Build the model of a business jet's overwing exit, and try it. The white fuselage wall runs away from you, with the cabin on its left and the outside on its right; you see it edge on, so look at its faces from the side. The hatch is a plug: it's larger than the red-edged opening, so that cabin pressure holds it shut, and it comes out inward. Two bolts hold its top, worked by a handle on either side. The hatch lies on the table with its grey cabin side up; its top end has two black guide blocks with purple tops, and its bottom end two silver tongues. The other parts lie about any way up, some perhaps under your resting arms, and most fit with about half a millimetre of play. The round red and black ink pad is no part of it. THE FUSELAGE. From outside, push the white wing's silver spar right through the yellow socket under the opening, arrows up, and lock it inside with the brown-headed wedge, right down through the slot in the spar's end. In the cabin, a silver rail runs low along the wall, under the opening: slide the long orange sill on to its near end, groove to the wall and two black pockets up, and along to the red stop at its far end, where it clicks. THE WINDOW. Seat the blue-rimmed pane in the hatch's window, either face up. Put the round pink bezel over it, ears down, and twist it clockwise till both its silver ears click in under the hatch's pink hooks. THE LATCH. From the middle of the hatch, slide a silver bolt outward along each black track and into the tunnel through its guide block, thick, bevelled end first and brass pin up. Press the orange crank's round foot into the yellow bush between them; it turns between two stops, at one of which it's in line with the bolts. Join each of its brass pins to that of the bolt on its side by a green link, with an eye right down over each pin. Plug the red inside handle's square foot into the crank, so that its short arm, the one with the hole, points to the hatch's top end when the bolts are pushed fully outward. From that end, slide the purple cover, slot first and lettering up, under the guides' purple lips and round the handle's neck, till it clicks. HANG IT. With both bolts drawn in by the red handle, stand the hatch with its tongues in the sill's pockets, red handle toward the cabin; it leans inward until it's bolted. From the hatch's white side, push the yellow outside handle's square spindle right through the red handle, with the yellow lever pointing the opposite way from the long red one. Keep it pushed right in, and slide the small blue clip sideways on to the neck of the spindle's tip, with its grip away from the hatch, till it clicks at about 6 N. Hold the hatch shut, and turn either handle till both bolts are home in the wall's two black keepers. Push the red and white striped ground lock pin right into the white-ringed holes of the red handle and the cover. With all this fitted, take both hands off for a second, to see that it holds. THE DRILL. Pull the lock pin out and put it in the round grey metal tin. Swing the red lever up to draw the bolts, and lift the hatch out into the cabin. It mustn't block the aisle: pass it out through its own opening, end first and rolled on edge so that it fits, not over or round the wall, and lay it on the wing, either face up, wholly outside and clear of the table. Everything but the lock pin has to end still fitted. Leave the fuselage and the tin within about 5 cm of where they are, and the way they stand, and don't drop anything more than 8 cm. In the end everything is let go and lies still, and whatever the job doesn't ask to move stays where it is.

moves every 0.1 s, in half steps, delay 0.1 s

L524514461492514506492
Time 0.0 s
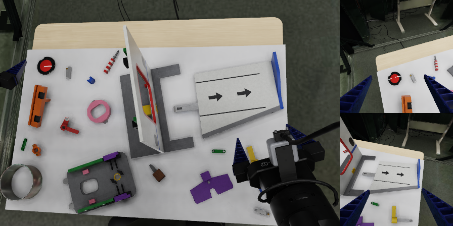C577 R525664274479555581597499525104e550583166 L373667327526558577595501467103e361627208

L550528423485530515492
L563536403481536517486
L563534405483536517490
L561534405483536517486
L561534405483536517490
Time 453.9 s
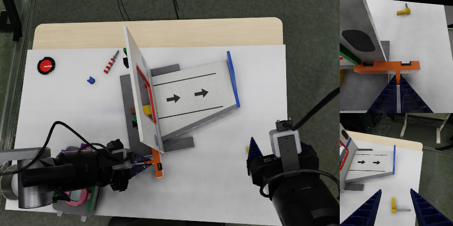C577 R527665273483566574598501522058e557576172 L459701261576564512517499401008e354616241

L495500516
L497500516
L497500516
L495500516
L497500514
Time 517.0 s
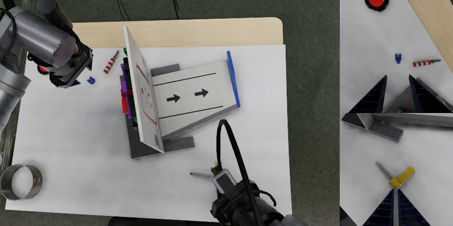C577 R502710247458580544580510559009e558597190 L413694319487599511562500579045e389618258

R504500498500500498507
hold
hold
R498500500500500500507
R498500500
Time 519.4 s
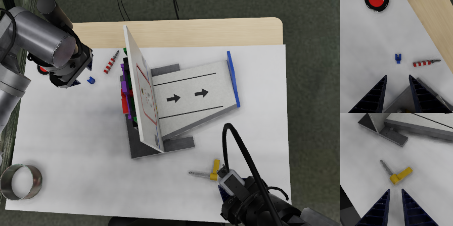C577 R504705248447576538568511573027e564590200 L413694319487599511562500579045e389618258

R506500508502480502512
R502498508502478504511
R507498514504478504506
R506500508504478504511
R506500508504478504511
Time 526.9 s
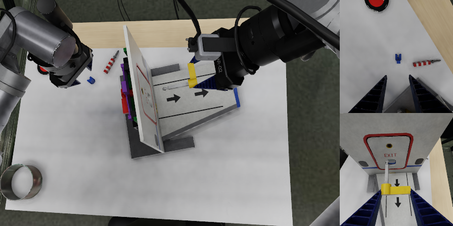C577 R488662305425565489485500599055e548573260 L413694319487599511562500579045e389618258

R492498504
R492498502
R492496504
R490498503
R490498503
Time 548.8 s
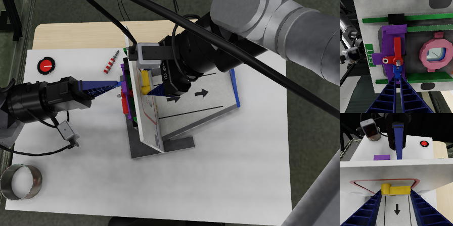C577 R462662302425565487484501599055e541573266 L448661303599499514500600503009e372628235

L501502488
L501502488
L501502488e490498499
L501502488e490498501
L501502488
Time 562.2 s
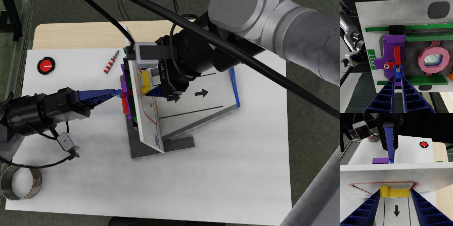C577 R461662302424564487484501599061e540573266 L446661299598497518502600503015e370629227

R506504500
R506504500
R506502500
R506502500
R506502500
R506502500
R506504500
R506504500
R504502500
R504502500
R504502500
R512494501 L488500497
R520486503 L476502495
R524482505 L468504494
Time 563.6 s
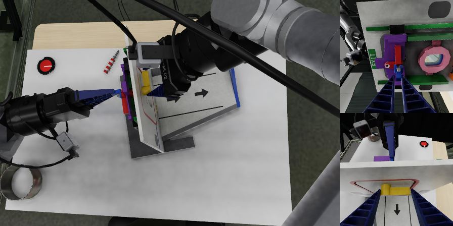C577 R463662302425565487484501599061e541572266 L445661299598497518502600503015e369629227

R516486503 L476504493
R514484503 L476504493
R518480503 L472502491
R522478505 L466504494
R514484503 L476504493
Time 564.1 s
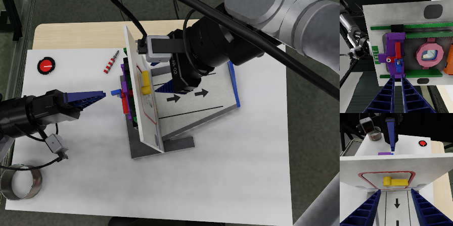C577 R468657303425565487484501599061e544569264 L439661298598497518502600503015e367628227

R514484505 L488504495
R516482503 L496502496
R520482507 L496502498
R516484505 L496502498
R514486505 L496502498
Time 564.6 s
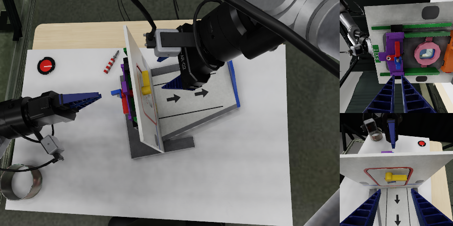C577 R472653304425565487484501599061e546567263 L437661297598497518502600503015e366628227

R514486505
R514488505
R512488505
R510490503
R510490503
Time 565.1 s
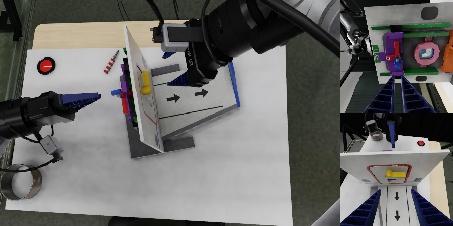C577 R475651304425565487484501599061e547565262 L437661297598497518502600503015e365628227

R508492504
R508492504
R508492504
R508492504
R506492504
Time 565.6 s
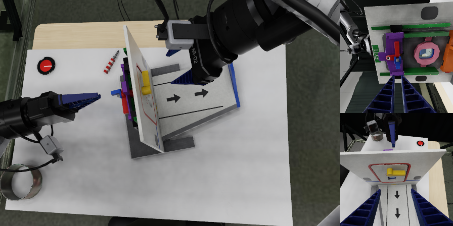C577 R477649305425565487484501599061e548564261 L437661297598497518502600503015e365628227

R508492504
R508492504
R508492504
R508492504
R508492504
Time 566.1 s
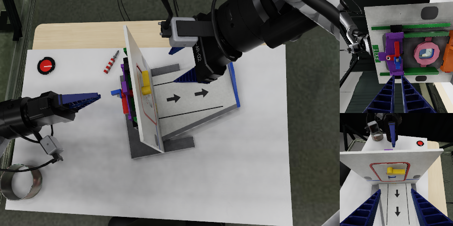C577 R479647305425565487484501599061e548564260 L437661297598497518502600503015e365628227

R508492504
R504494504
R502496504
hold
hold
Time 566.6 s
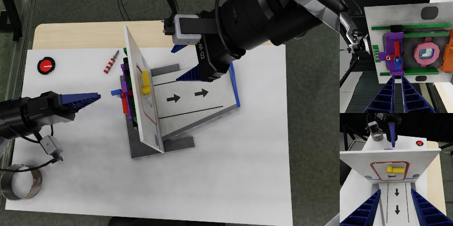C577 R480646305425565487484501599061e549563260 L437661297598497518502600503015e366628227

hold
L492514508484490493500
L485530519465478484500
L483542523457474480506
L481540525457474480506
L481532525457474480507
L483526521457474480500
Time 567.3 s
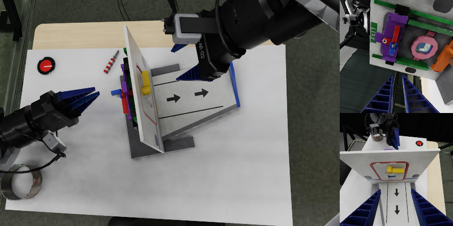C577 R480646306425565487484501599061e549563260 L432668303592492538519595474021e370630224

L485522521457474482505
L485518521459474480500
L485516521461476480505
L483518521459476480500
L485516523459474480505
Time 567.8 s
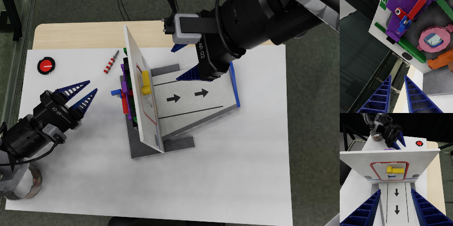C577 R480646306425565487484501599061e549563260 L427675309579496561543574448028e372631215

L489516519459474480500
L491516516461476480505e486494469
L489518517461476480500e481492477
L493524512459478482506
L495522512459476480500
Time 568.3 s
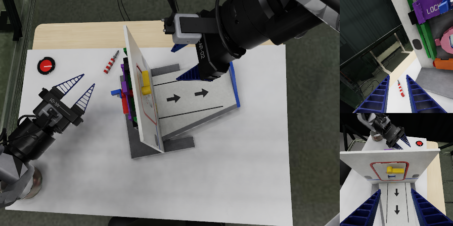C577 R480646306425565487484501599061e549563260 L422680314563510577568542439035e370630208

L487550519459476480505
L481578525459476480500
L479600529459476482505
L487602525459476482500
L495562512475486489500
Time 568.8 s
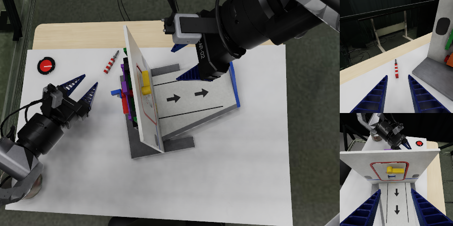C577 R480646306425565487484501599061e549563260 L417695319550527582584509446042e371631211

L502518504494498496500
L506500500
L504500500
L504500500
L504500500
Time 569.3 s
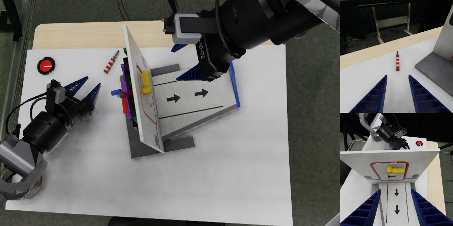C577 R480646306425565487484501599061e549563260 L416703321546534582587500451044e373632216

L504500500
L504500500
L504498502
L504498502
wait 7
L509518516498500500484
L515532527498500500484
L514532529500498500490
L507526524498498502492
L505522520498498500493
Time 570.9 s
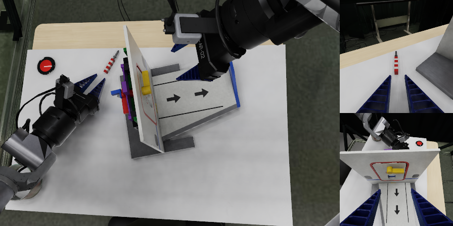C577 R480646306425565487484501599061e549563260 L420708325546534582587499451027e379632223

L505514520
L505514514
L500508508
L500506506
L500506508
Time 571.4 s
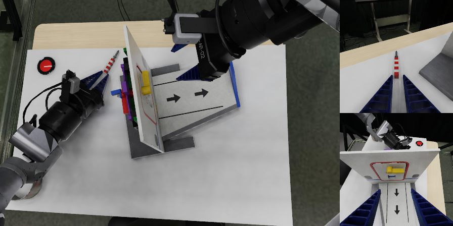C577 R480646306425565487484501599061e549563260 L421711329546535582587499451022e384631231

L505506512
L503506512
L503506510
L500504506
hold
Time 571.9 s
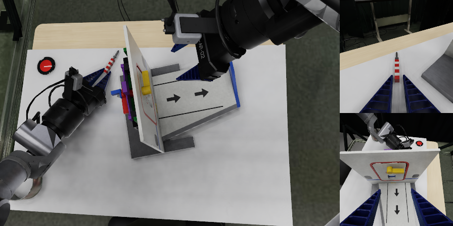C577 R480646306425565487484501599061e549563260 L423712331546534582587499451022e387630236

hold
hold
hold
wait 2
L498500500500500500479
L498500500500500500479
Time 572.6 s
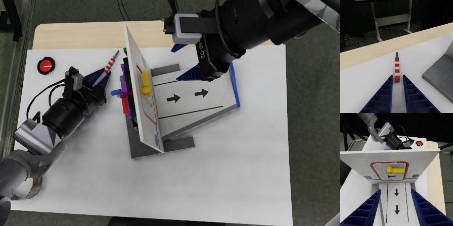C577 R480646306425565487484501599061e549563260 L423712331546535582587499451022e387630237

L498500500500500500491
L500500500500500500493
L500500500500500502493
L498500500500500502493
hold
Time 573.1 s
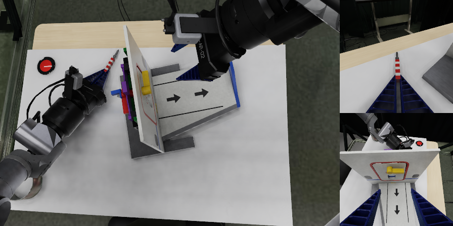C577 R480646306425565487484501599061e549563260 L423712332546534582588499452009e387630237

L498504496
L500504496
L500502496
L498502496
L498502496
L498504498
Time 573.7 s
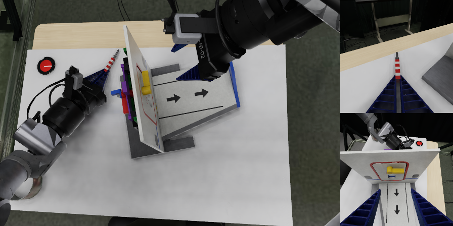C577 R480646306425565487484501599061e549563260 L423712332546534582588499452009e387630236

L500504498
hold
hold
hold
L498468494
L493438488
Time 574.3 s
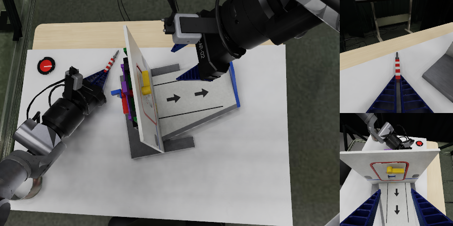C577 R480646306425565487484501599061e549563260 L422712332545535582588499452009e385630235

L495416476502504500493e411504410
L503414472502508498493
L502418456502522498493
L497418442502536500493
L493422432502542502493
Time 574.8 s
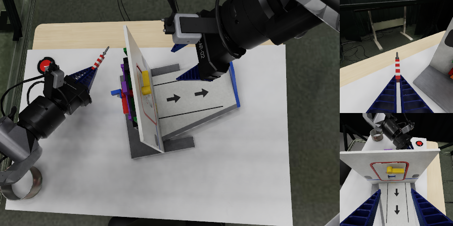C577 R480646306425565487484501599061e549563260 L420692325553534578583499444009e363627221

L496422430502542500493
L498422430500540500493
L499424432500540500493
L509430437500542500493
L513440441500540500493e454424540
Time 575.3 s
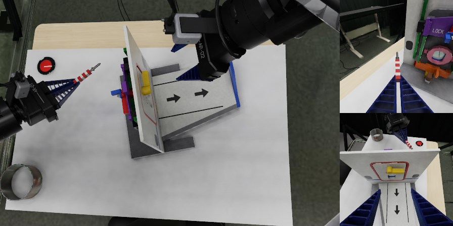C577 R480646306425565487484501599061e549563260 L418674311575534557560500420009e338609224

L521446445502540500493
L525454445500542500493
L529456448500542500493
L528456453502540500493
L527474473500524500493
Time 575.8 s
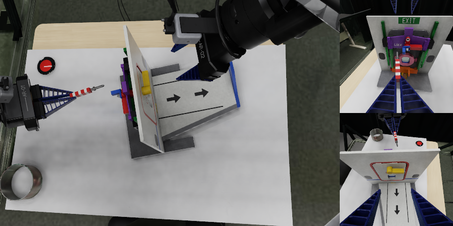C577 R480646306425565487484501599061e549563260 L424659296592533523524500403008e331593235

L522492493500508500493e503482528
L520500497e503486522
L514502495
L514500497
L514500497
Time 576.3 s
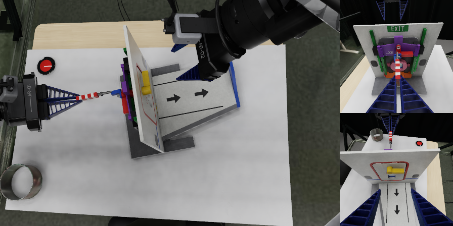C577 R480646306425565487484501599061e549563260 L429657294593533517517501402009e332590240

L516498497
L512500495
L506500496
L502502496e500494508
Le500494508
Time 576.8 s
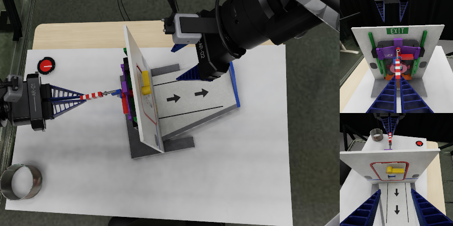C577 R480646306425565487484501599061e549563260 L432656294593532517517501402009e332590241

hold
hold
hold
hold
hold
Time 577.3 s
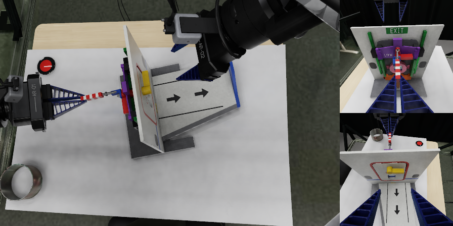C577 R480646306425565487484501599061e549563260 L431656294593533516517501401009e332589242

hold
L506500500
L510500501
L514500501
L516500499500502498493
L512500497
L504500500
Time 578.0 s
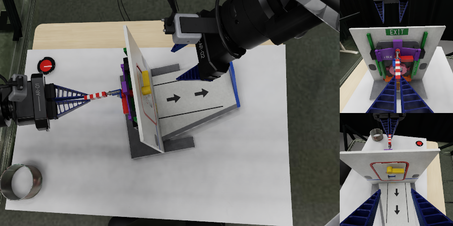C577 R480646306425565487484501599061e549563260 L434656294593532516517500401009e333590243

hold
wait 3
L502504498
L502506496500502502493
L502504496
hold
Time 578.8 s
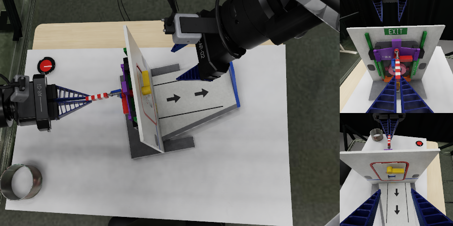C577 R480646306425565487484501599061e549563260 L434657293593533515516500401009e333590243

hold
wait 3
L498500502502498502493
L496500504
hold
hold
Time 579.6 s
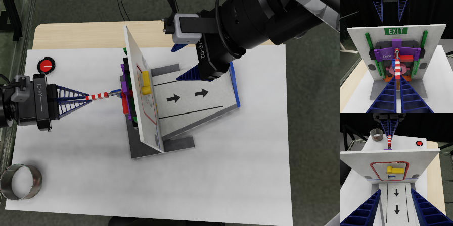C577 R480646306425565487484501599061e549563260 L434657294593533516517501401009e333590244

L500500502
L502500502
L506500502
L508500502
L508498500
L508500500
L510500499
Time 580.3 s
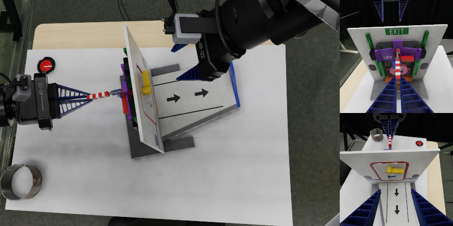C577 R480646306425565487484501599061e549563260 L435657294593534517517502401009e334590244

L512500501
L512500501
L514500501
L514500499
L514500499
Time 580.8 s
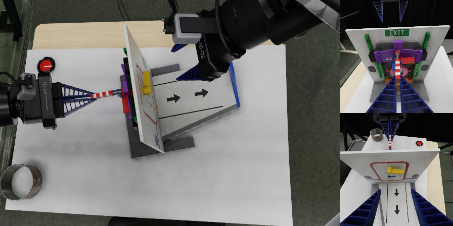C577 R480646306425565487484501599061e549563260 L437657295593534517517502401009e335591245

L512500501
L510500501
L510500501
L510500501
L506500500
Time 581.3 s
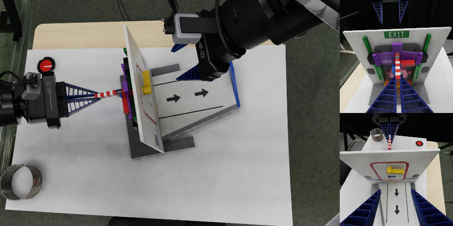C577 R480646306425565487484501599061e549563260 L439657295593534516517502401009e335591246

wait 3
L504500500
L504500500
L504500500
L506500500
L504500500
L500500500
hold
L498500500
hold
L500500500500500500530
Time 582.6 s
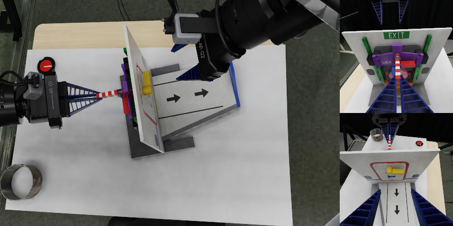C577 R480646306425565487484501599061e549563260 L440657295593534516517502401009e336592246

L500500500500500500530
L500500500500500500523
L500500500500500500505
hold
hold
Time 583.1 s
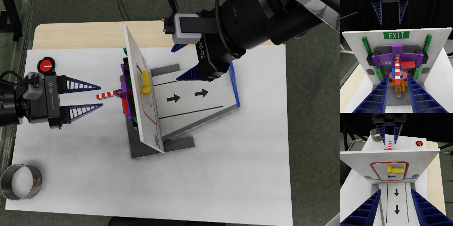C577 R480646306425565487484501599061e549563260 L440657295593534516517502401037e336591246

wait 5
L488496499
L480492497
L478492497
L488494497
L490494497
L488494497
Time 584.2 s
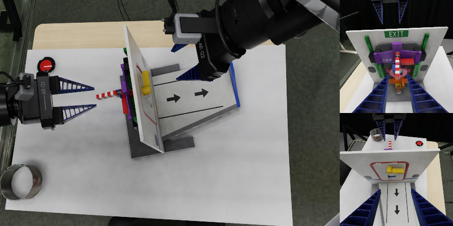C577 R480646306425565487484501599061e549563260 L437656294593534516517502401037e334590245

L486494499
L486494499
L486494499
L490496499
L496496500
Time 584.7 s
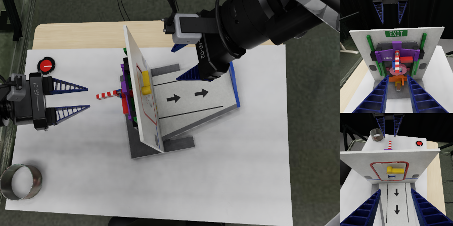C577 R480646306425565487484501599061e549563260 L433655294593534516517502401037e332588243

L500498500
hold
hold
hold
hold
hold
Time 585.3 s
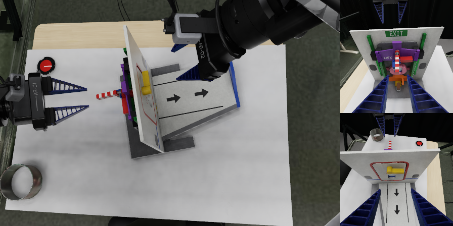C577 R480646306425565487484501599061e549563260 L433655294593534516517502401037e332588243

hold
hold
hold
hold
hold
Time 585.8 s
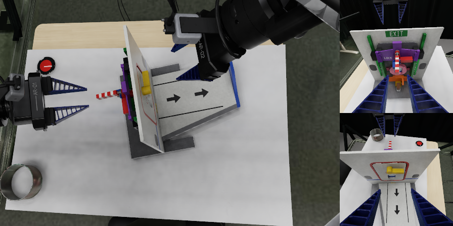C577 R480646306425565487484501599061e549563260 L433655294593534516517502401037e332588243

hold
hold
hold
hold
hold
